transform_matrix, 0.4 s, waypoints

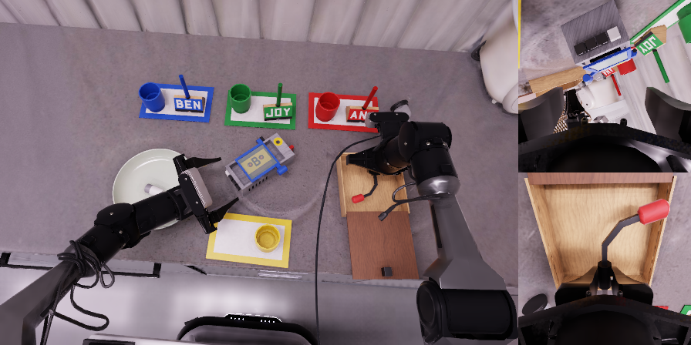R 443 -278 64, 17 1 -99, -5 100 0, 16. L 377 57 103, 57 -70 -43, 82 44 36, 85. Camera 152 -26 762, 35 1 -94, 5 -100 1
right matrix: -0.985 -0.047 0.168 0.443 -0.046 0.999 0.010 -0.278 -0.168 0.002 -0.986 0.064; gripper: 0.016
left matrix: 0.062 0.821 0.568 0.377 0.561 0.441 -0.700 0.057 -0.825 0.362 -0.433 0.103; gripper: 0.085

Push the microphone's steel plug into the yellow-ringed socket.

right gripper: 0.000
left matrix: 0.401 0.738 0.543 0.365 0.602 0.235 -0.764 0.037 -0.691 0.633 -0.350 0.121
